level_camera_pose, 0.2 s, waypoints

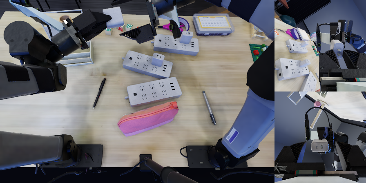R -44 285 363, -93 36 -10, 28 50 -82, 88. L -84 272 348, 80 -14 58, 19 -86 -47, 28. Camera 522, 2 91 40, 100 -3 0
R489571341407536490528550418088 L479568337580486558519414453028

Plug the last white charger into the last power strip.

R488569340407536491528552419088 L479568337580486558519414453012
